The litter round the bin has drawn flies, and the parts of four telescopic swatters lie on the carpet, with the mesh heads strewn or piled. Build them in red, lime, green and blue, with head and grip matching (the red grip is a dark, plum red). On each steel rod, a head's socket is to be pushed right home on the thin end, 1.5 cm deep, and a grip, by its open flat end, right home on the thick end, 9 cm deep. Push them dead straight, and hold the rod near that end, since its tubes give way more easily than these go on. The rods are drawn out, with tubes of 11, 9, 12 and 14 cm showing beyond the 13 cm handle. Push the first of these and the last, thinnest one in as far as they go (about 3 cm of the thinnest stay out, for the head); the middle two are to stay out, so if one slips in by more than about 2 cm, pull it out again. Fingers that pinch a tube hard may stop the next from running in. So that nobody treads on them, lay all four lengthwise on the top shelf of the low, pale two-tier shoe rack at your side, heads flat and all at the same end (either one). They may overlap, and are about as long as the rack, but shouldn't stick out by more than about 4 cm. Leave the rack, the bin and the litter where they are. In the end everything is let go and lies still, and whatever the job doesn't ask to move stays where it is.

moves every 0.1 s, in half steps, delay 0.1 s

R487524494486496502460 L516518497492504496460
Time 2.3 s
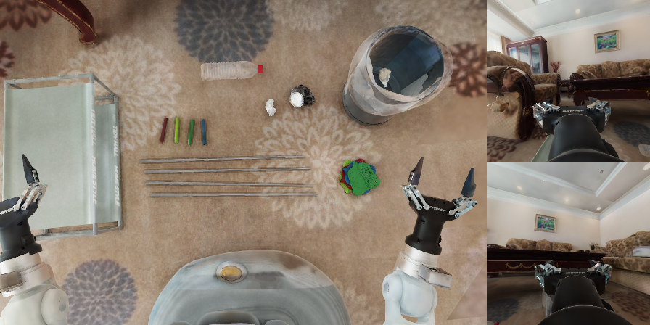C582 R609654274519476595598496480102e574643118 L381647269468493595595503532101e430647111

R475546489473494507460 L530536494484506495460
R453578478453488509469 L556564490472512490469e444452466
R436602473438484510488e560420457 L573580486462516487489e425442466
R428612467432480510500e575420471 L589594483456520489500
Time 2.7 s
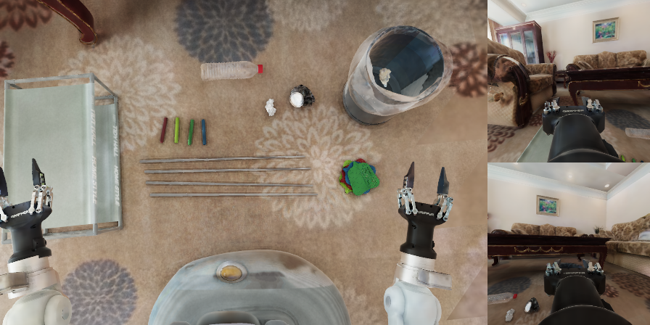C582 R603668271514503599599497486063e578636113 L388658268473510596596502527062e425642108

R422612467429478509500 L591592483454520490500
R422614467428480505500 L589596481453520490500
R422612469429480502500 L589592483455520492500
R423610471430478500500 L589594483456518494500
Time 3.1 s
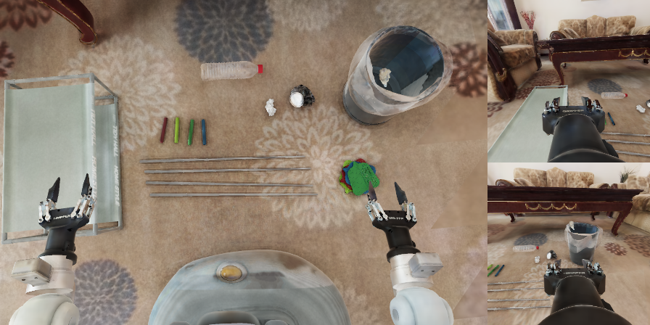C582 R589694264500555584600499501062e593626115 L405678264488545589599502512061e415637108

R426608474431478495500 L587594484454518494500e438522561
R430604479435480494500e644486682 L588594486453520497500e432530580
R435602482439480493500e682426756 L585596484454522501500
R463590472448480488500e640418738 L587598484454520501500
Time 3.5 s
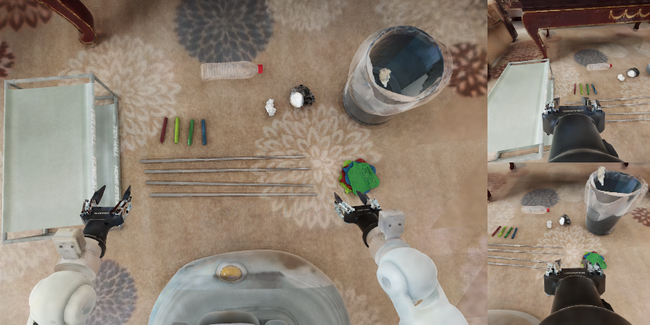C582 R572715258490587549599503514062e611628138 L424699260501573569600500499061e401641122

R489570474460486486500e574442684 L578602481451522506500e343458706
R506532492482492489500 L568594482454522509500e401470703
R501508502 L556588486459520509500
Re511478526 L544564492471514508500
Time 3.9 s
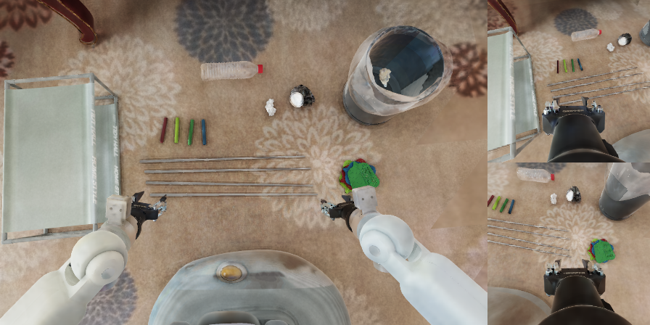C582 R569726255493596528598501522062e627618169 L442718256508591540599498484061e377636157

Re514470531 L522544497483508506500
R507500502 L509522497492504503500
L502508499e498494520
Le496494512
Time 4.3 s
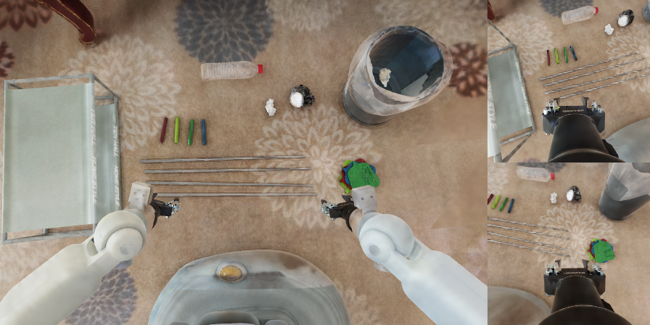C582 R569727255493596527598501522062e628616172 L447726255507595529598499479061e376636174

hold
hold
hold
hold
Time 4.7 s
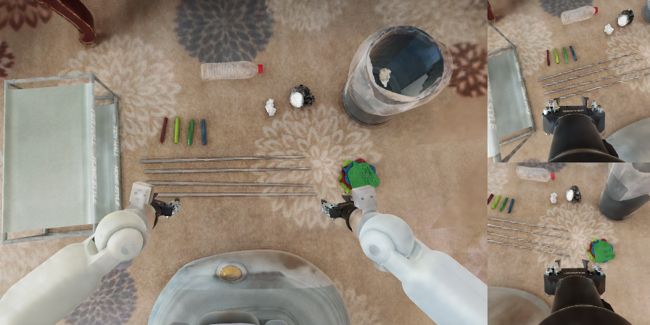C582 R569727255493596527598501522062e629615173 L447726255507595529598499479061e376636175

hold
hold
hold
R477508501500490500500 L501510516498498501500
R453516503500480500500 L505520534496496501500
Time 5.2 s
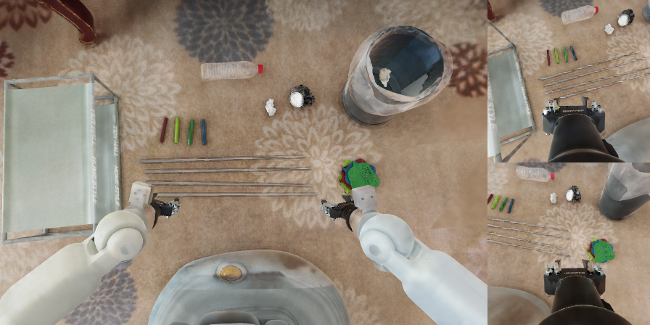C582 R569727255493596527597500523062e628616174 L446726255507596529598499479061e376636177

R410528502499464503460 L512538561492494501463e526512580
R385536502498452501460e481520597 L512550580490494501463e533508605
R371542505497444499469e474512631 L504558602491492503474
R370542507499440498488 L509564602489492504492
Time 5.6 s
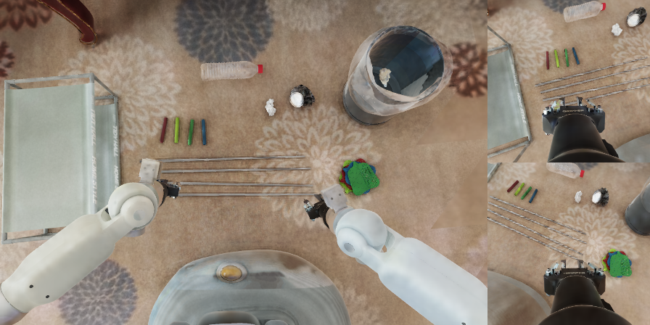C582 R550733255486596523587501549028e624621186 L449734269506597524599499483029e382638191

R370544507499440498500 L509566604487492504500e566494623
R372546507499442498500 L505566606487492504500e574480627
R372544509499442498500 L499560599489492506500
R374544508499442498500e400510626 L495556588491492505500
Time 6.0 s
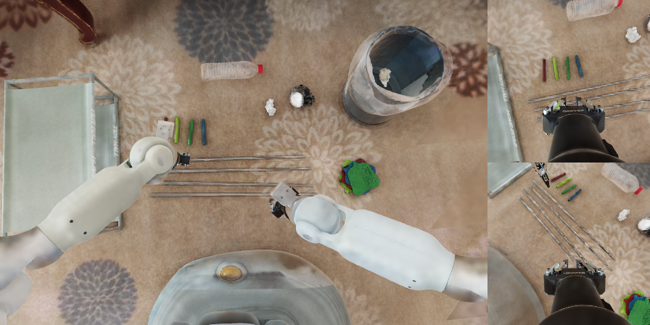C582 R522742256477596515560502580021e612625213 L453746289504599515599498488025e396637214

R375544510501440497500 L497540560492494503500
R375546512501440496500 L492526540495494504500
R381544510501446496500 L494514519
R388540512501450497500 L501506504
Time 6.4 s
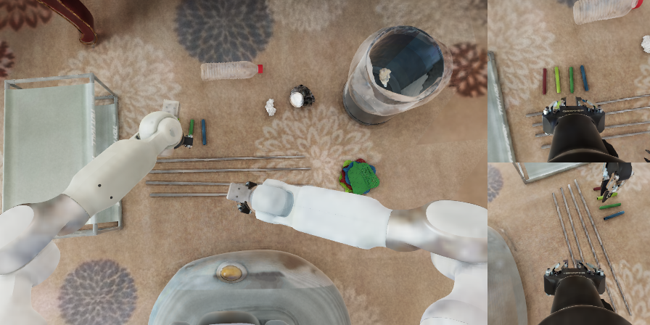C582 R496751256474597504521502598021e590627235 L453753301501599511600500492025e407634227

R423532509501464497500e392484561 Le497472522
R451522512501476497500e418480544 L504500499e496466527
R484512509503488497500 L496496506
R496504506
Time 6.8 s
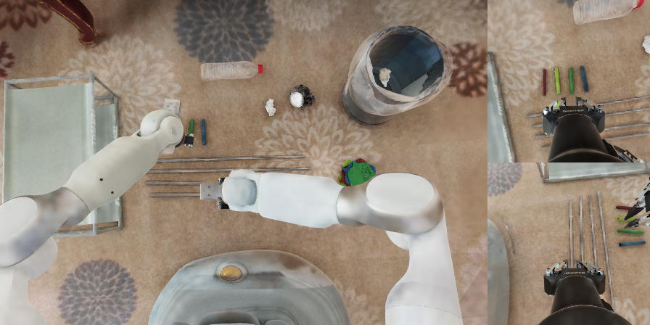C582 R481756257475597498498501600021e571626245 L453753301501599511600500492025e408631230

L500504494
hold
hold
hold
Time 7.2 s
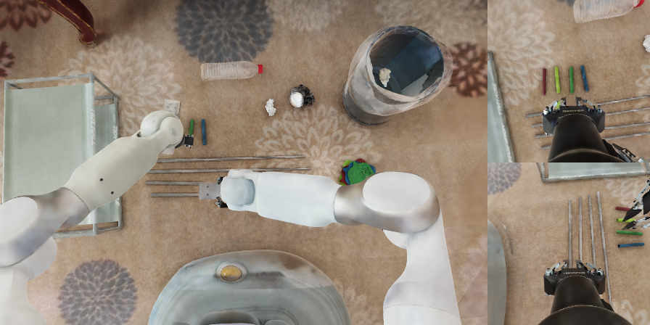C582 R480756258475597499497501600021e569626246 L453754301501599511600500492025e408631230

R501500496
R499500496
hold
hold
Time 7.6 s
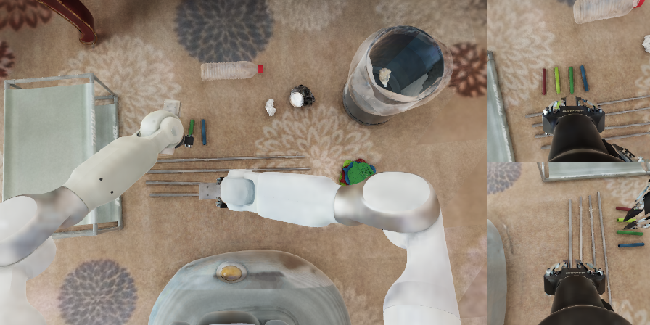C582 R481756258475597499497501600021e569626246 L453754301501599511600500492025e408631231

hold
R504506499 L501504504
R506510498 L503508508
R506510500 L503508508
R507510502e492490509 L503508508e513480521
R509512501e490490509 L503510508e514478525
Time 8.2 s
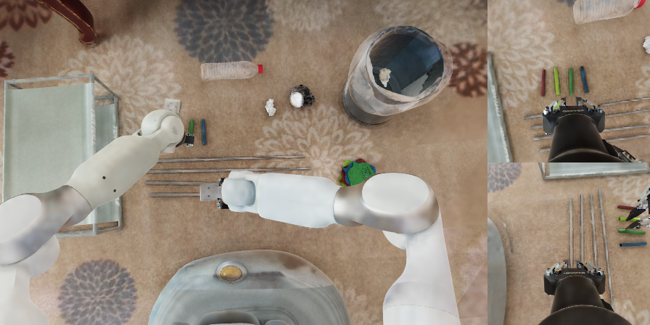C582 R481758257475597498497501600021e569626245 L454755301502599510600499492025e410631232

R508510506 L499508511
R506510506 L500510506
R506510504 L503512508
R507512502 L502512506e518488517
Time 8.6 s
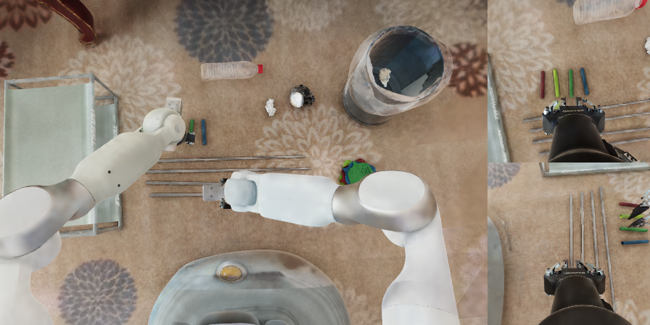C582 R483760257475597499497501600021e568625246 L454756304501599511600499492025e413628235

R504512501e489496506 L501512504e518486517
R504514501e487496506 L499510511
R502510506 L503510509500498500500
R503512508 L501512504
